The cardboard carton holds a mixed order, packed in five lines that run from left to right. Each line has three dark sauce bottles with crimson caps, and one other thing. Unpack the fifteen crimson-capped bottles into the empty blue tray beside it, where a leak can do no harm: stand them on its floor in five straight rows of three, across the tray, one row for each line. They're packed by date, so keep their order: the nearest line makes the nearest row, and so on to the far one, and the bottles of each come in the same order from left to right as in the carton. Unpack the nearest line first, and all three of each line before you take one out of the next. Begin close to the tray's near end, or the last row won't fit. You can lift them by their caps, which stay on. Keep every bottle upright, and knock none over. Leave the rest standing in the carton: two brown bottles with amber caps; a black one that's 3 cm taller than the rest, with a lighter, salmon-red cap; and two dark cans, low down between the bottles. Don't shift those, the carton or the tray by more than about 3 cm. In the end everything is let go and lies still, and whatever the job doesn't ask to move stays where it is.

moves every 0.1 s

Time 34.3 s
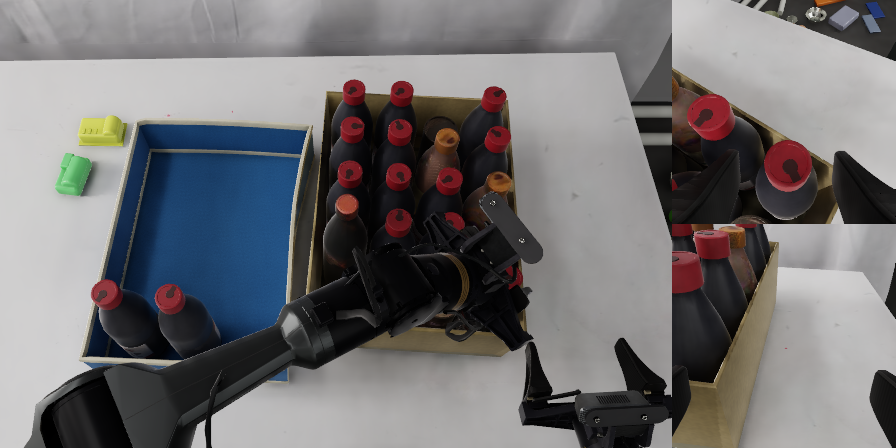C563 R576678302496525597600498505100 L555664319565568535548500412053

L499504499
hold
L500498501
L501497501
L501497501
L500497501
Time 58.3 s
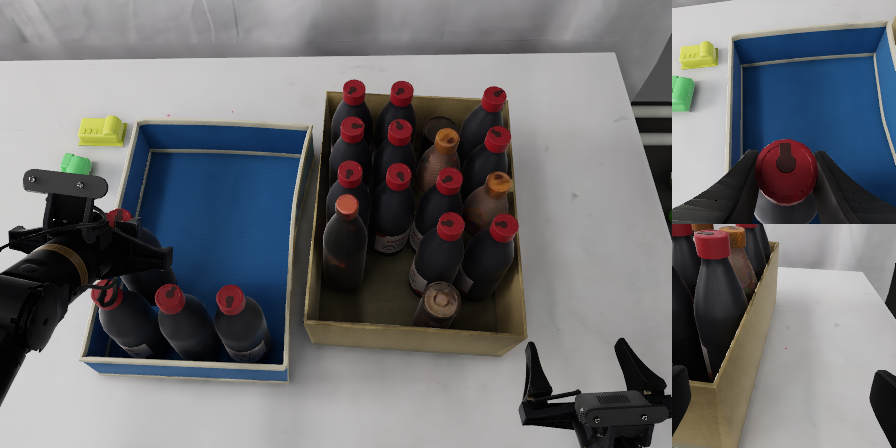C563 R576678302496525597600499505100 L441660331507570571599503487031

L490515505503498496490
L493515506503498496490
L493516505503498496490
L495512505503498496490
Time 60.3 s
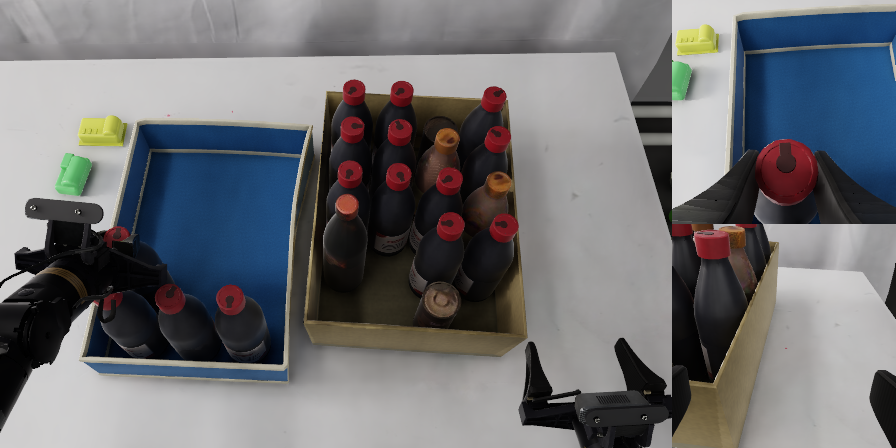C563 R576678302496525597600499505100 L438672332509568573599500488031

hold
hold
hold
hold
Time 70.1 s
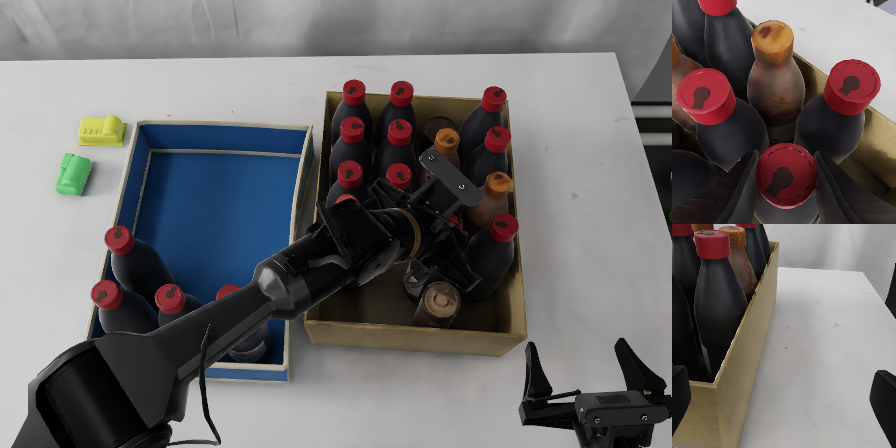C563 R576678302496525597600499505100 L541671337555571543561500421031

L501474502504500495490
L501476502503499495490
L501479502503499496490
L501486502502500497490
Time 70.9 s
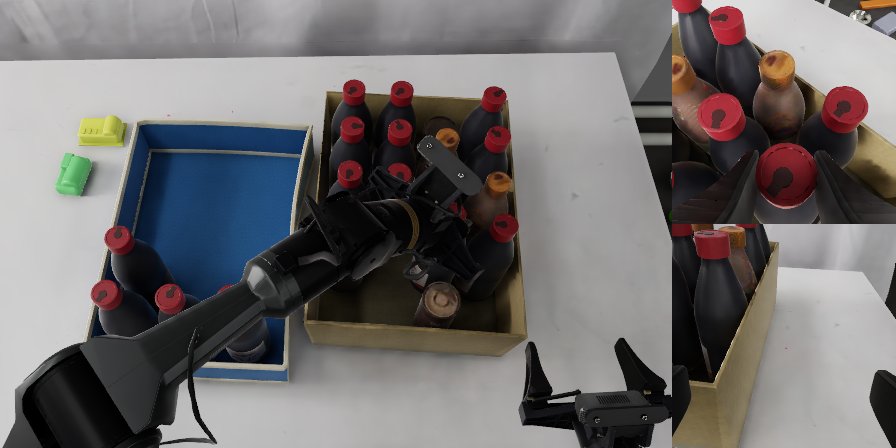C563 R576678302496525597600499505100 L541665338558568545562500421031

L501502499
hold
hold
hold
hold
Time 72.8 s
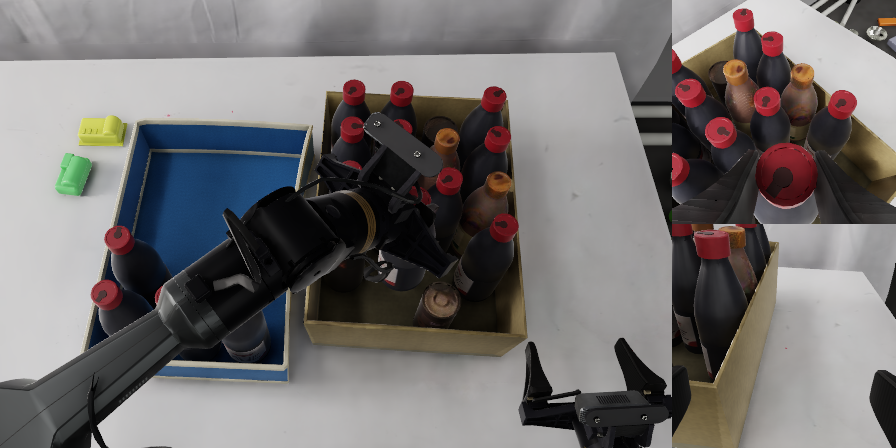C563 R576678302496525597600499505100 L526642330553566553571499430031

L473477478498493502490
L469478481498492503490
L464482486498492504490
L459485490498492504490
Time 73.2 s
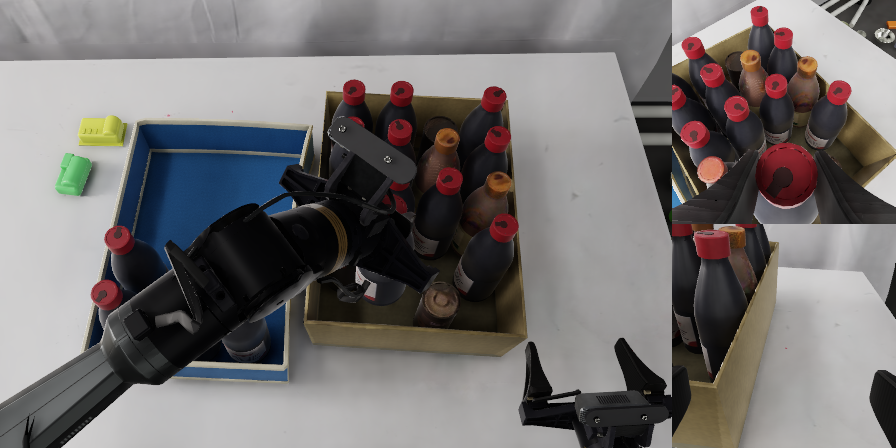C563 R576678302496525597600499505100 L517634323550567555575498434031

L456490497499492504490
L454496502499491503490
L453502510499491503490
L453505515499491503490
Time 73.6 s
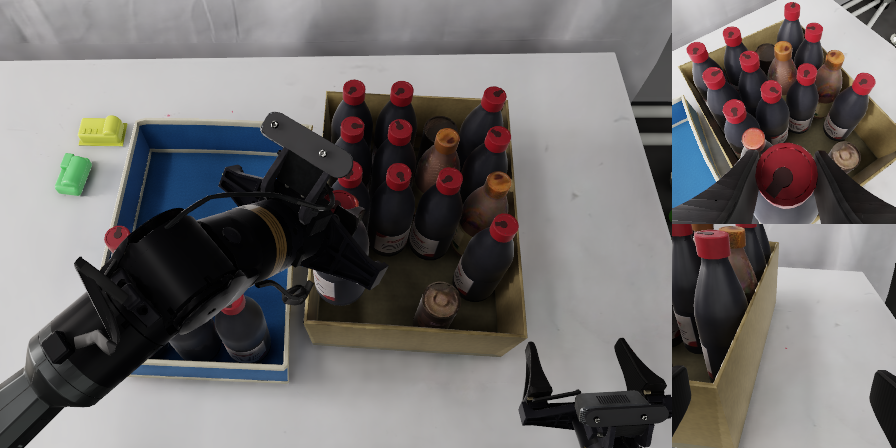C563 R576678302496525597600499505100 L504631323545567559580498441031

L455508518500492503490
L458510518500493503490
L461513519501493501490
L464515520501493500490
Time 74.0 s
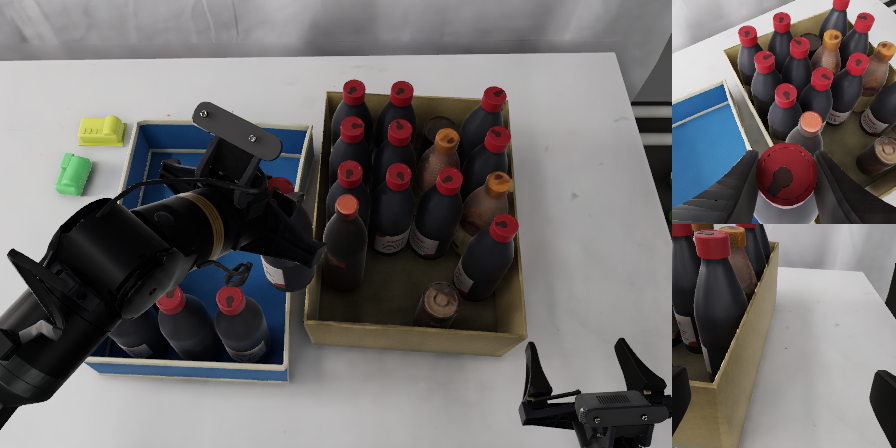C563 R576678302496525597600499505100 L489634328539568562585499448031

L466520519502493500490
L468523517502494500490
L469526514501494500490
L469527512500494500490
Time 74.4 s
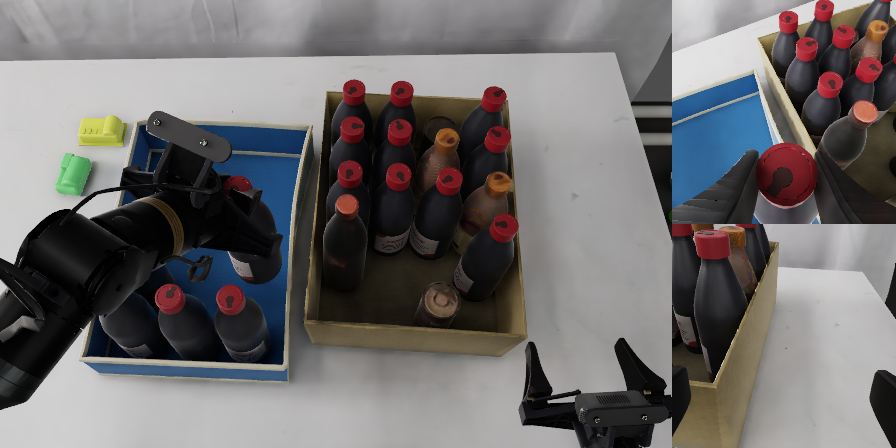C563 R576678302496525597600499505100 L478641332534567566589499454031

L469528508500494501490
L469529506500493501490
L469529503500493501490
L469530502500494501490
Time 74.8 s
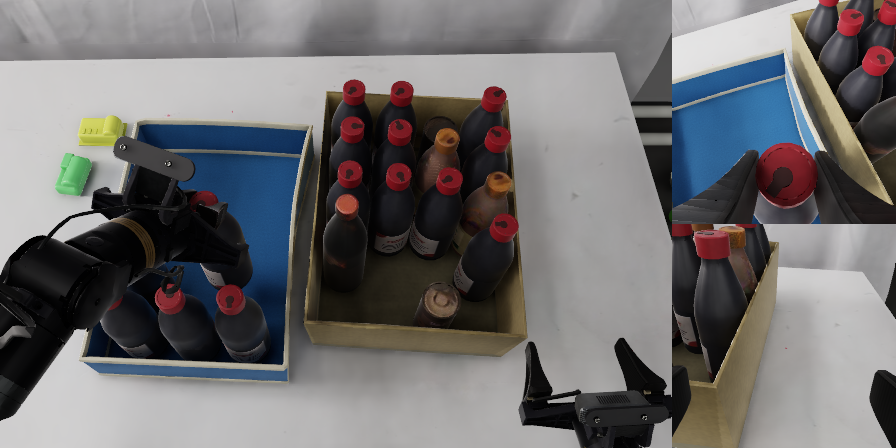C563 R576678302496525597600499505100 L467651333529568568592500461031

L471530501500494500490
L473531501500495500490
L482521501500496500490
L487520501
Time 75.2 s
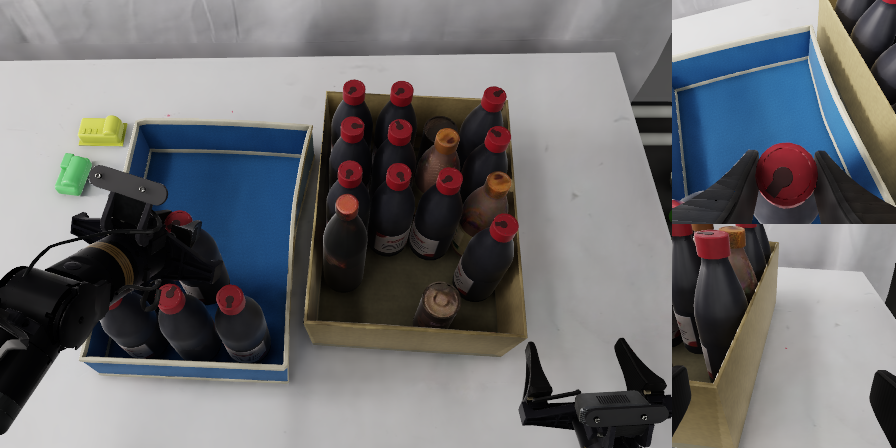C563 R576678302496525597600499505100 L459660332525568569594500466031

L490519501500498500490
L490520501500498500490
L492517501
L495515501
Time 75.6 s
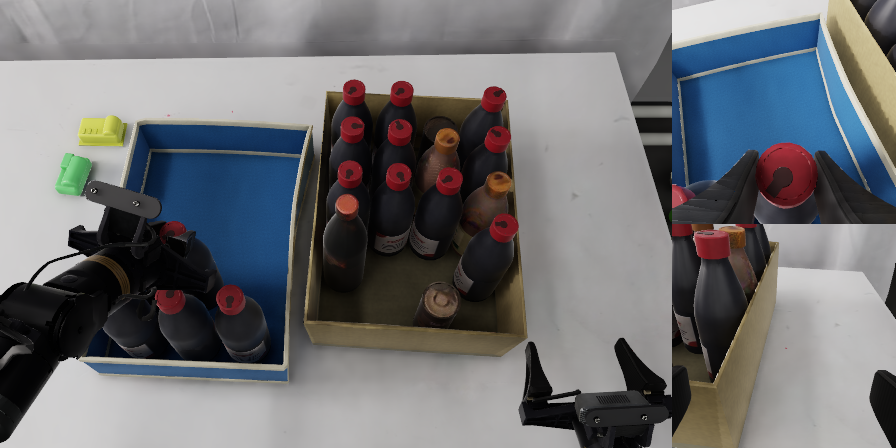C563 R576678302496525597600499505100 L457666331524568569594500467031

L498512502
L499511502
L500512502
L500513502
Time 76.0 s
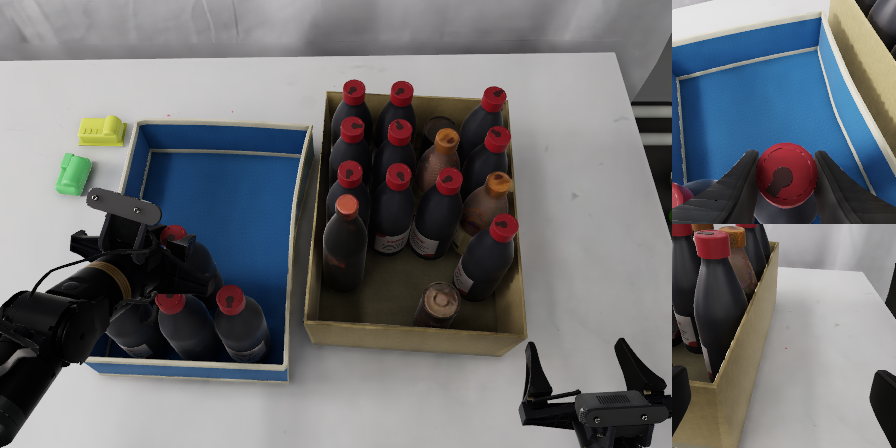C563 R576678302496525597600499505100 L457668331524567570595500467031

L500514502
L500515502
L500513502
L500510502
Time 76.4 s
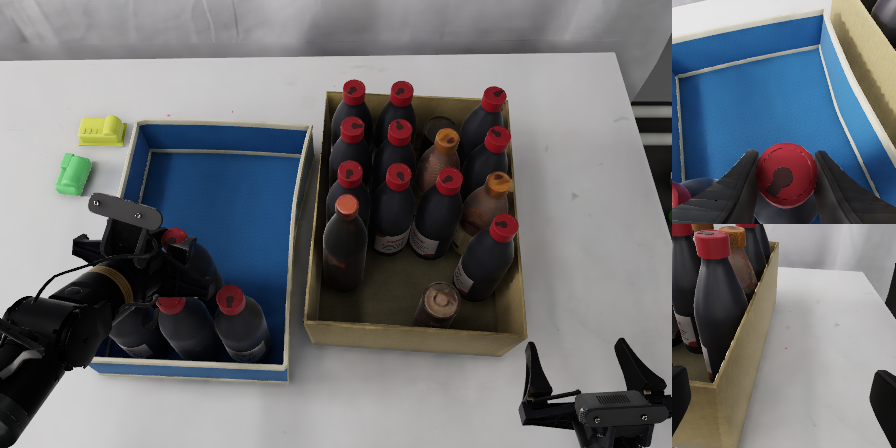C563 R576678302496525597600499505100 L456670332524566571595500468031

L500508501
L500508501
L500508502
L500507502
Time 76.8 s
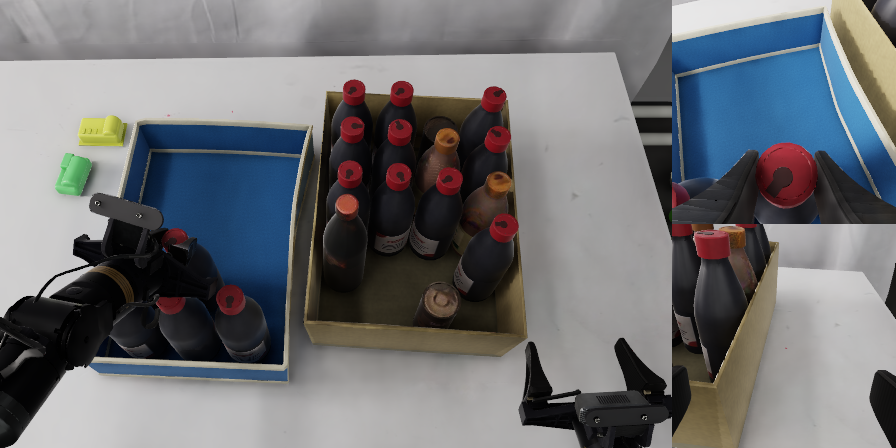C563 R576678302496525597600499505100 L456671332524567571595500468031

L500506501
L500504500
hold
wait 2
L500500500499499500524
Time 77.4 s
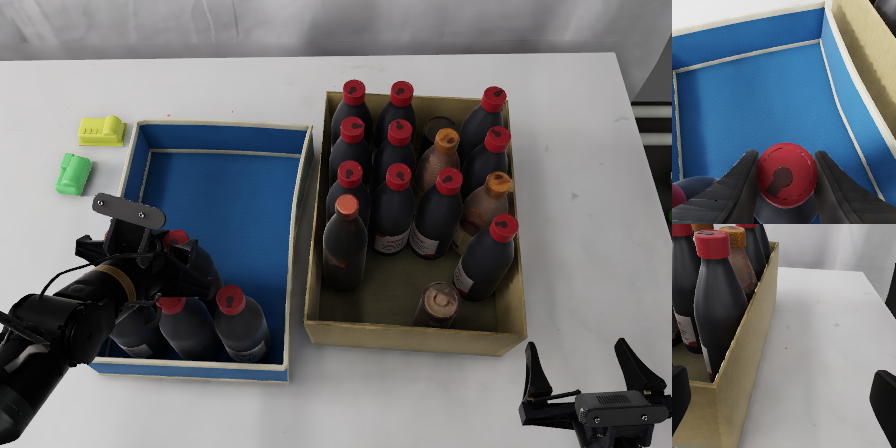C563 R576678302496525597600499505100 L456672332524568570595500468033

L500500500499499500524
L500490497500500500519
L500487490497501502500
L512484488496504502500
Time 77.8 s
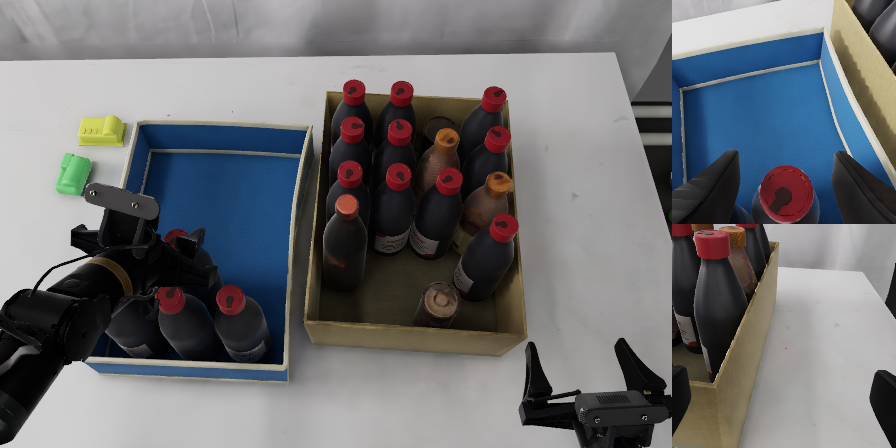C563 R576678302496525597600499505100 L457665334525563573595500468053

L523485487494506502500
L533492488494508503500
L537498490494508503500
L538506492493508503500
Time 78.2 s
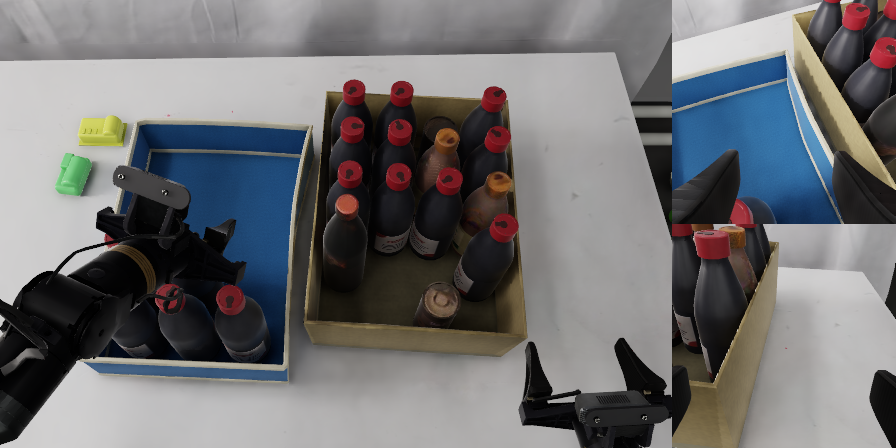C563 R576678302496525597600499505100 L469656333532562572591500459053

L538510494493507504500
L538510494493507504500
L538510495493507505500
L538510495494507505500
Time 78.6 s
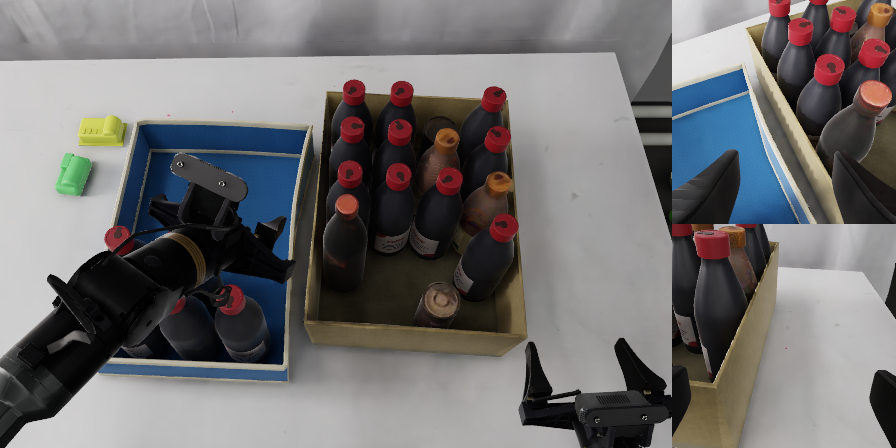C563 R576678302496525597600499505100 L484654333539562568587499451053

L537511495494507505500
L537511495494507505500
L537511496494507506500
L537511496495507506500
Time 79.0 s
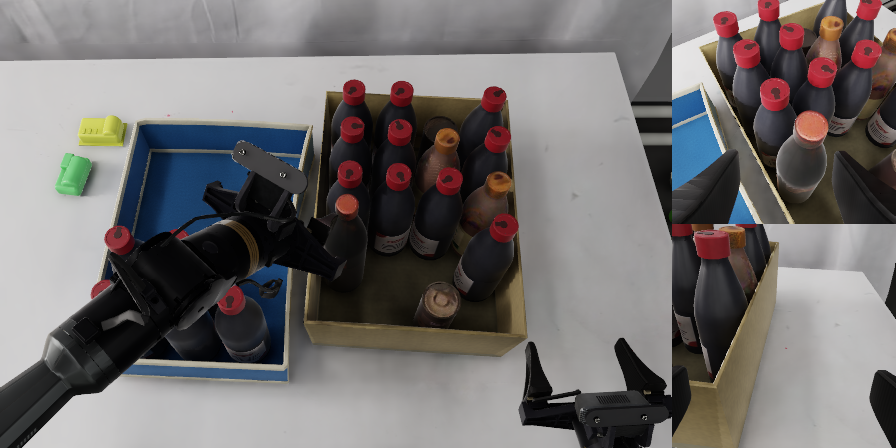C563 R576678302496525597600499505100 L499652334545563563582498443053

L537512496495507506500
L536513496495507506500
L537515496495507506500
L537517496495508506500
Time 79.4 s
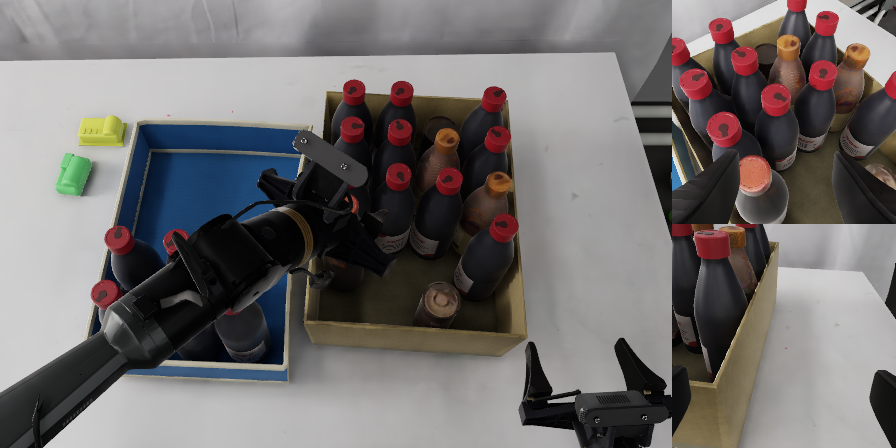C563 R576678302496525597600499505100 L513651335550563559577499436053

L538519495496508506500
L537522495496508506500
L537524495495508506500
L537525496495508506500
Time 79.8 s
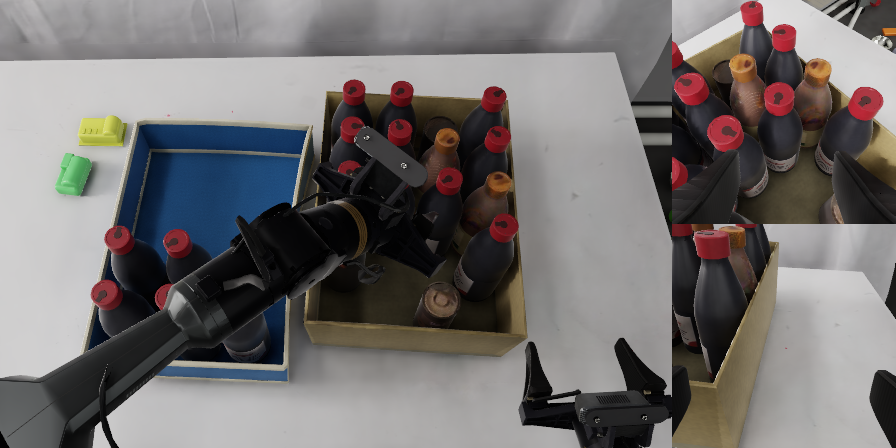C563 R576678302496525597600499505100 L528653336556563555570499429053

L537526495495508506500
L537527495496508506500
L536527495496508507500
L523524494496505507500
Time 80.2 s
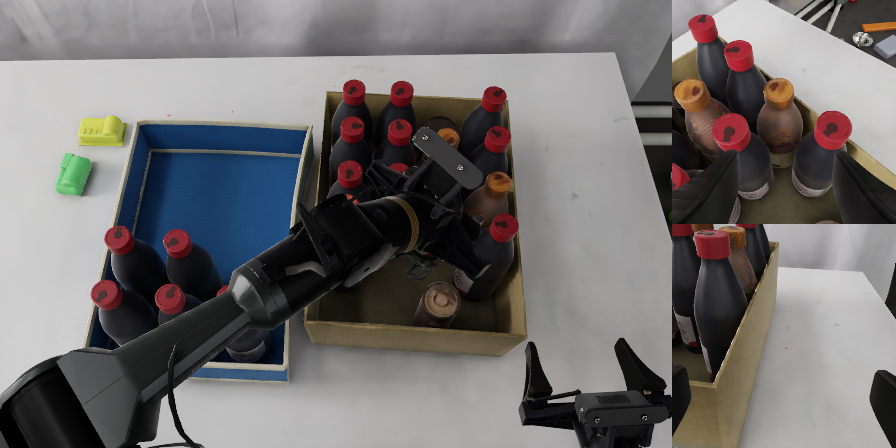C563 R576678302496525597600499505100 L542656336560563550564500423053

L519523494496505506500
L517522494496504506500
L517522495496504506500
L513522494496504506500
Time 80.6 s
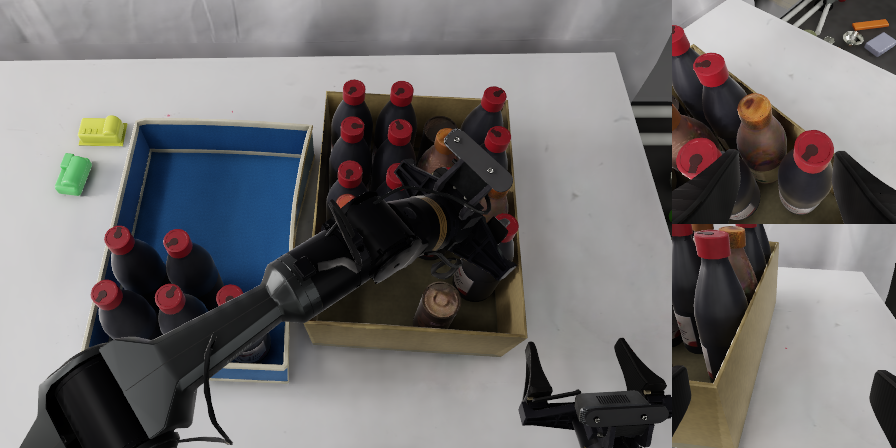C563 R576678302496525597600499505100 L549658337562563547561500421053

L510521494496504506500
L508520494496503506500
L506519494496503506500
L505520493495502506500
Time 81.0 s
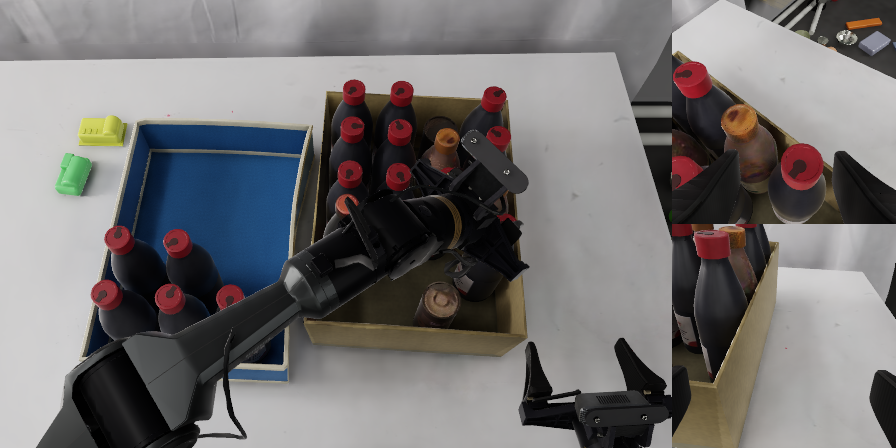C563 R576678302496525597600499505100 L553659337563563545558500419053

L504520494496502506500
L505519494496502506500
L505519494496502507500
L502518493496502507500
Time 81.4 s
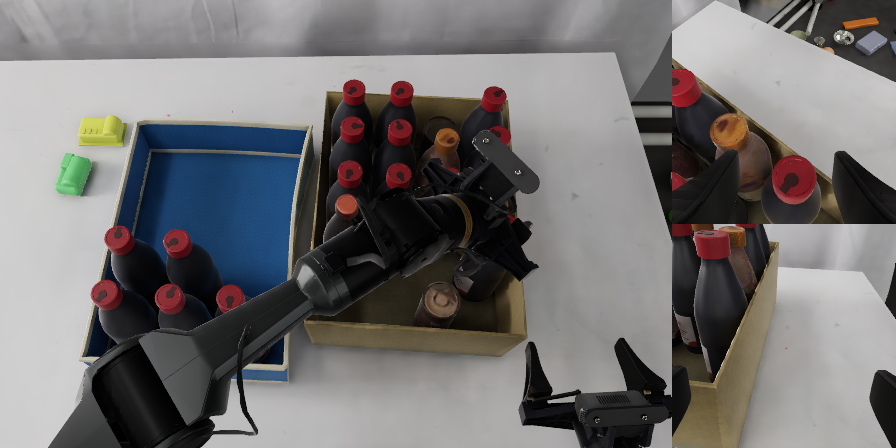C563 R576678302496525597600499505100 L556660337564563545557500418053

L498518493496502506500
L496518494496501506500
L496518494496501506500
L495518494496500506500
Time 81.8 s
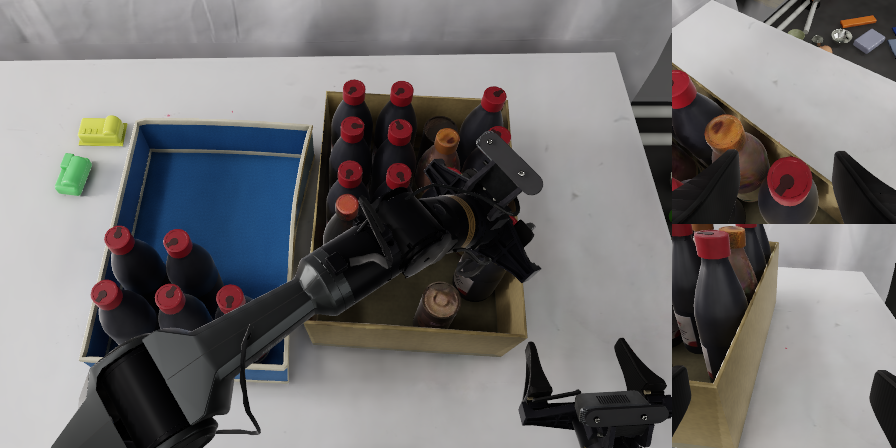C563 R576678302496525597600499505100 L557660337564563544556500417053

L495518495496500506500
L496516495496500505500
L497512496497501504500
L498507498
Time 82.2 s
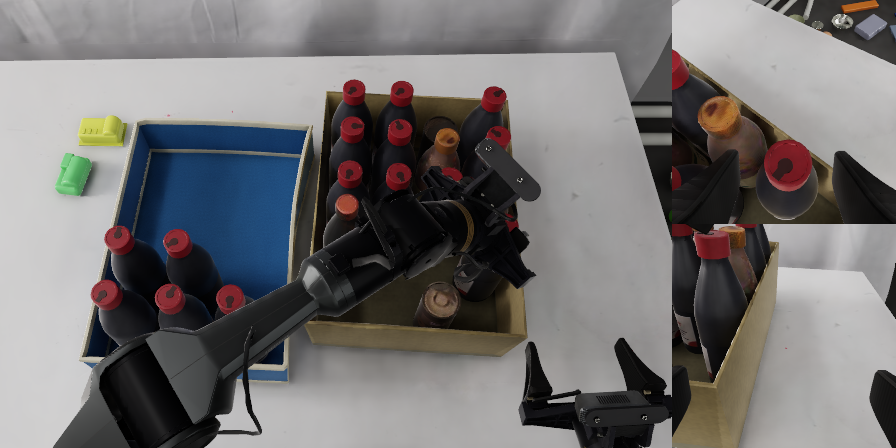C563 R576678302496525597600499505100 L556664336561567541556500417053

L499503499
hold
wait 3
L503504502
L505508503
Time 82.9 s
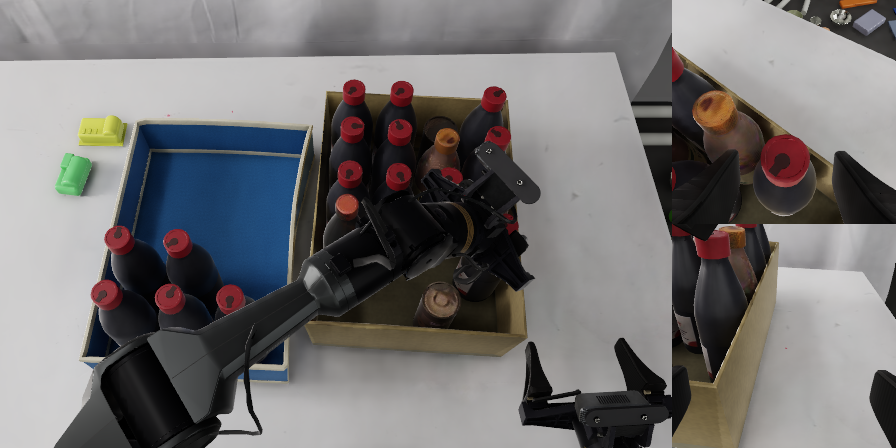C563 R576678302496525597600499505100 L556666335561569540556500417053

L506510504
L505505504
L506501504
L507499504502499497500
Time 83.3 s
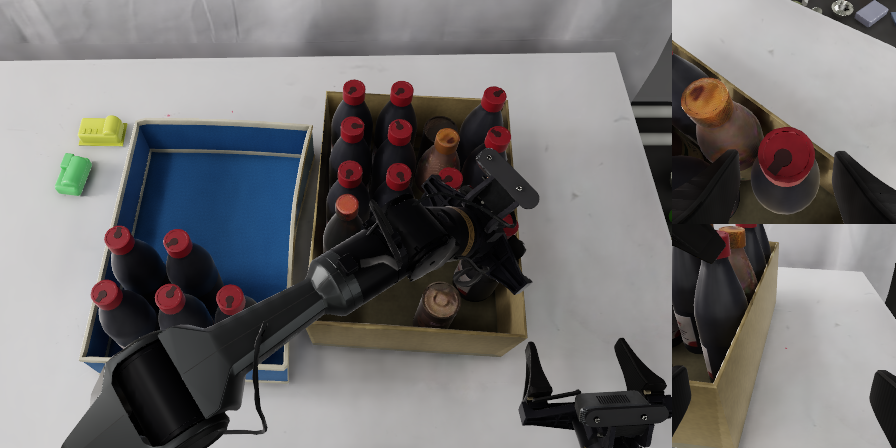C563 R576678302496525597600499505100 L556670336559570539556500417053

L508500505502499497500
L508501505502500497500
L507501505502500498500
L506497505502500498500
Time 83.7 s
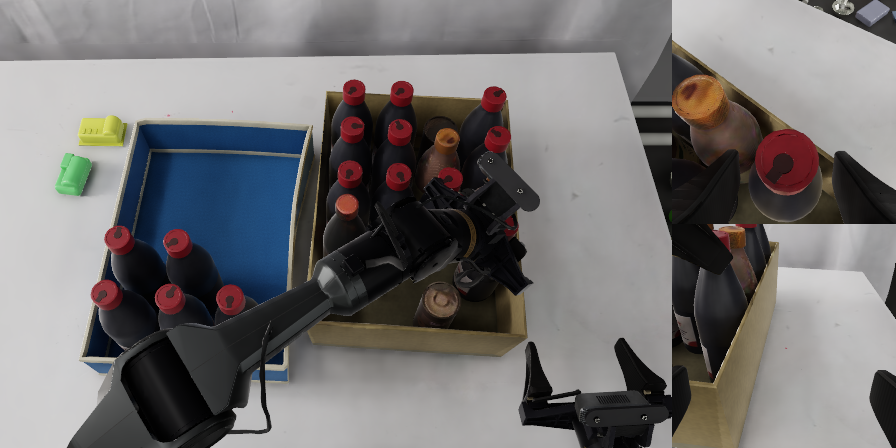C563 R576678302496525597600499505100 L557673337559570539556499417053

L505494504502500497500
L504492503502500497500
L503493502502500497500
L503493502502500497500
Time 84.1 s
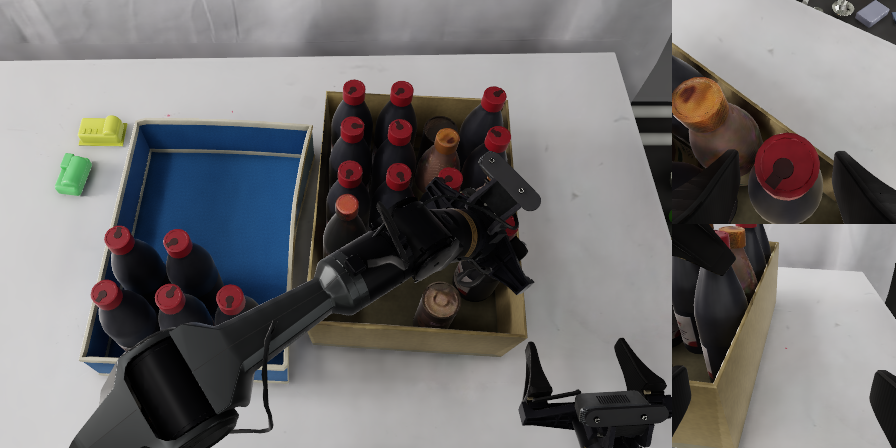C563 R576678302496525597600499505100 L558673337560570540556500417053

L503493502502500498500
L502494502
L501495501
L501497501
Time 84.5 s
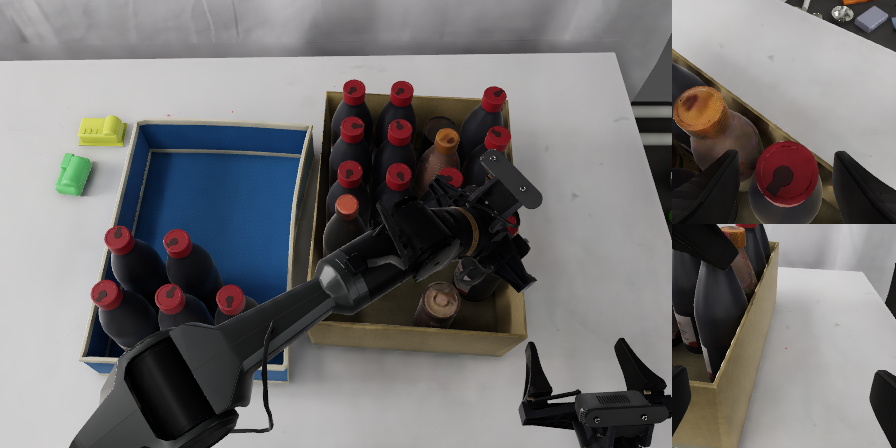C563 R576678302496525597600499505100 L558672337560569540556500417053

L500498501
L500498501
hold
hold
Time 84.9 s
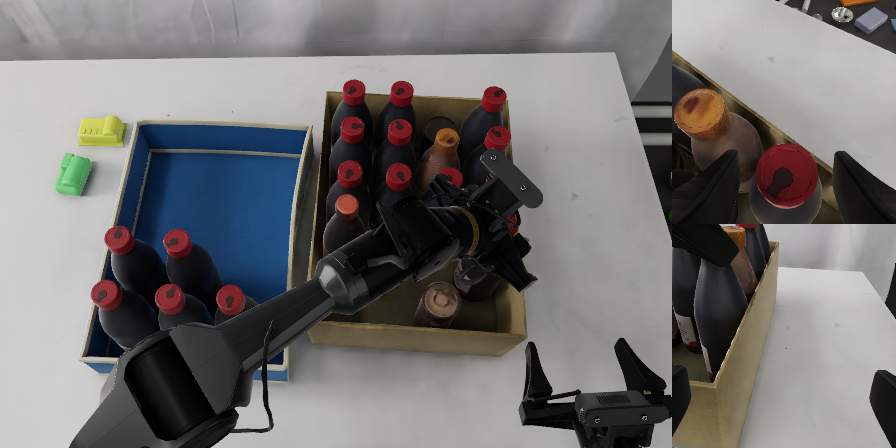C563 R576678302496525597600499505100 L558671338561568540556500417053

hold
hold
hold
L500500500500500500460
L500500500500500500460
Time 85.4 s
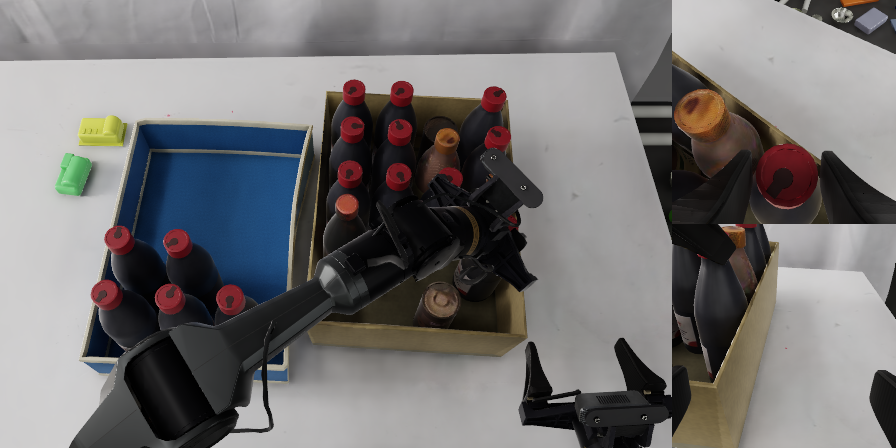C563 R576678302496525597600499505100 L558671338561568540556500417035

L500500500500500500461
L500501500500500500470
L500500500500500500470
L500500500500500500470
L500493500500500499490
L500484500501500498490
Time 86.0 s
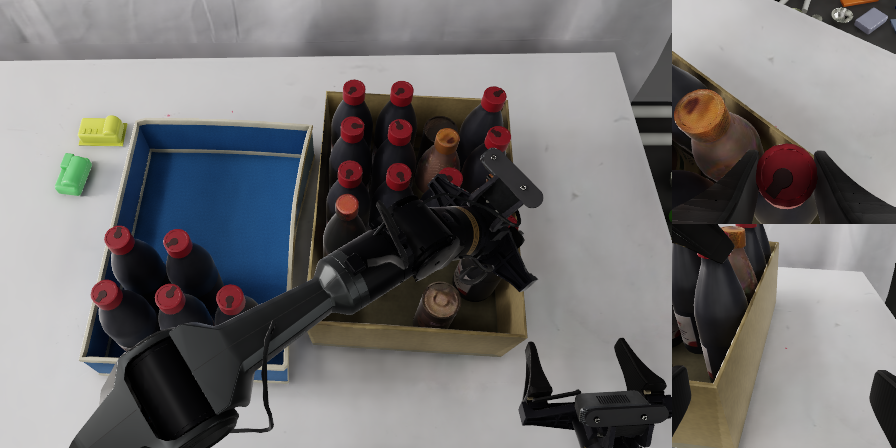C563 R576678302496525597600499505100 L558671338561568540556500417030

L500478499
L498471499501499499490
L499472499
L500474500502499496490
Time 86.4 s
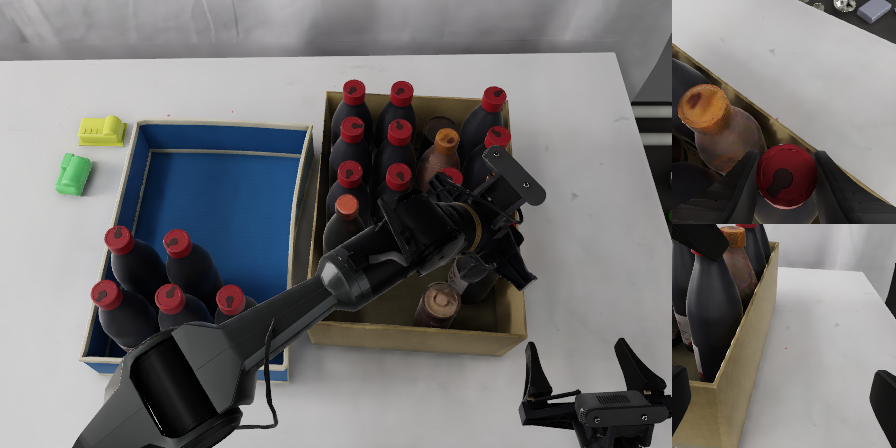C563 R576678302496525597600499505100 L557670337558572539556500417030

L502474501503499495490
L503475501503499494490
L503475501503499494490
L503475501503500494490
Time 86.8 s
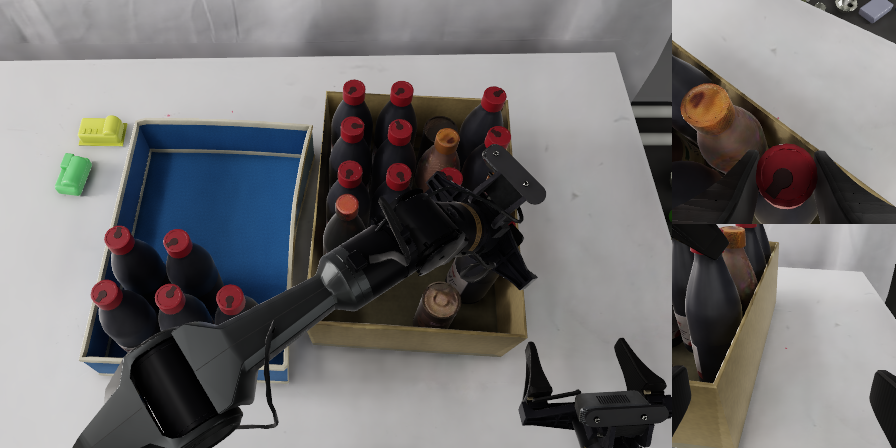C563 R576678302496525597600499505100 L557670337558572540556500417030

L503477501503500494490
L502479500503500495490
L502483500502500496490
L502490501
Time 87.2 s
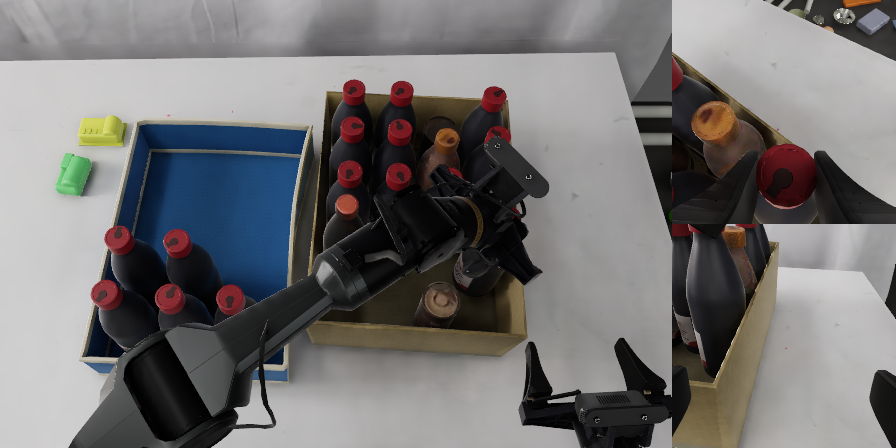C563 R576678302496525597600499505100 L558665337560568541556500417030

L501496501
hold
L500502499
hold
L500502500
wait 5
L496489499500499500490
L492477498500498500490
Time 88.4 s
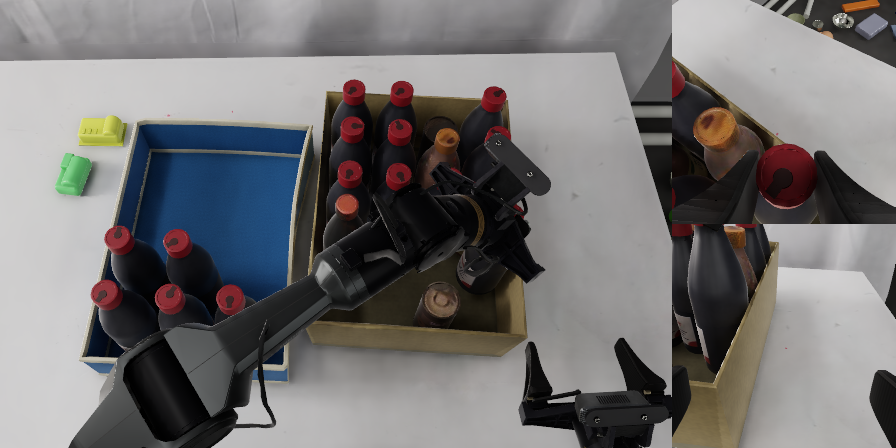C563 R576678302496525597600499505100 L558663337561568541557499418030

L487464496500496500490
L483455496501494500490
L479454496502494499490
L477457496502494500490
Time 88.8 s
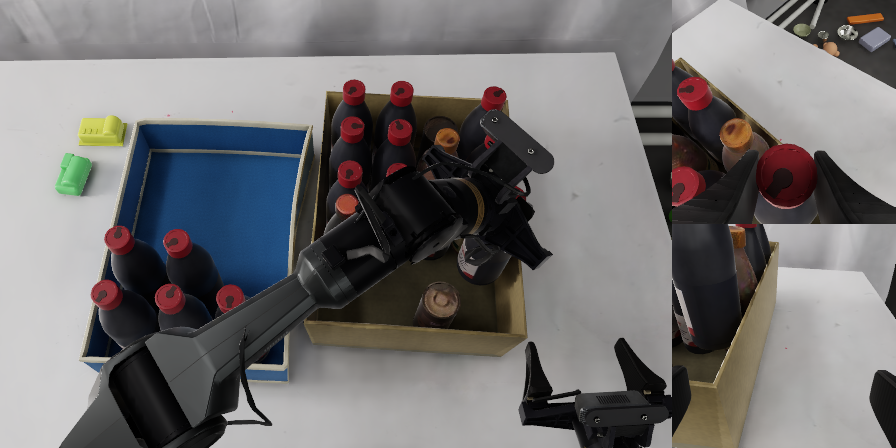C563 R576678302496525597600499505100 L554650336560566545561499421030

L474464495501494501490
L470469494500493502490
L465476492499493503490
L462481490499493504490
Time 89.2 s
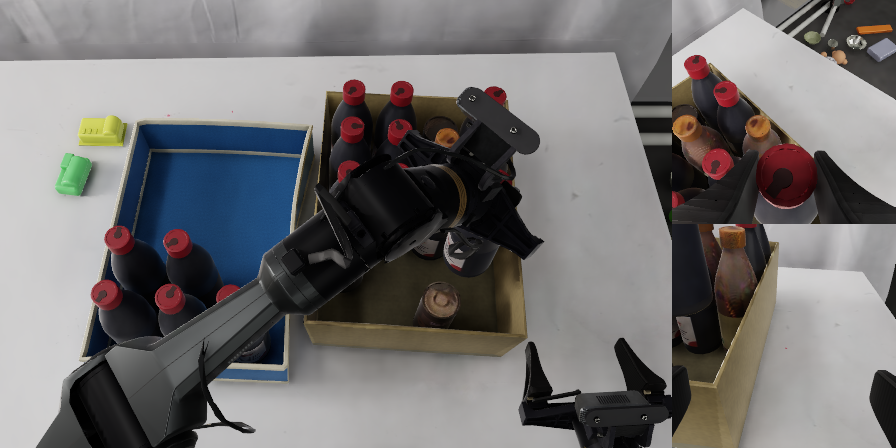C563 R576678302496525597600499505100 L546638333558565549566498425030

L460489489499493504490
L458495488498493504490
L457498488499493504490
L459498489499493503490
